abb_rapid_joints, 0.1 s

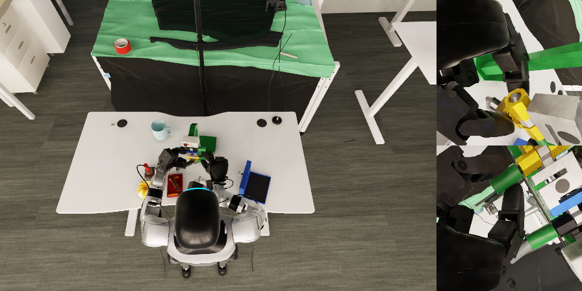R joints -25 -23 58 -9 -23 41 -65, 337 -6 205, 80 46 -39, 46 -7 88, 16, tips 4 72 129, 2 95 124, -44 44 62. L joints -26 21 -12 15 -15 19 -16, 344 41 181, -12 -96 -25, -99 11 2, 17, tips 17 -69 128, 17 -90 131, -33 -36 59. Camera -162 -46 1157, 50 -2 -86, -5 -100 0
T_ROB_R: MoveAbsJ [-25.3,-22.9,57.8,-8.6,-22.9,41.1,-64.8], vmax, fine, tool0;
T_ROB_R: g_MoveTo 15.9;
T_ROB_R: Set_thumb [4.0,71.6,129.2];
T_ROB_R: Set_index [2.5,95.3,124.5];
T_ROB_R: Set_middle [-43.5,44.3,62.1];
T_ROB_L: MoveAbsJ [-25.6,20.6,-12.1,15.5,-14.7,18.9,-15.7], vmax, fine, tool0;
T_ROB_L: g_MoveTo 17.1;
T_ROB_L: Set_thumb [17.3,-69.4,128.2];
T_ROB_L: Set_index [16.6,-90.3,131.0];
T_ROB_L: Set_middle [-32.8,-36.3,59.0];

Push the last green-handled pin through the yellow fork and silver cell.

T_ROB_R: MoveAbsJ [-26.2,-21.1,58.6,-7.2,-23.0,41.2,-64.9], vmax, fine, tool0;
T_ROB_R: g_MoveTo 0.0;
T_ROB_R: Set_index [2.5,95.4,124.5];
T_ROB_L: MoveAbsJ [-25.7,20.6,-11.9,16.2,-15.0,18.3,-16.0], vmax, fine, tool0;
T_ROB_L: g_MoveTo 0.0;
T_ROB_L: Set_thumb [17.3,-69.6,128.1];
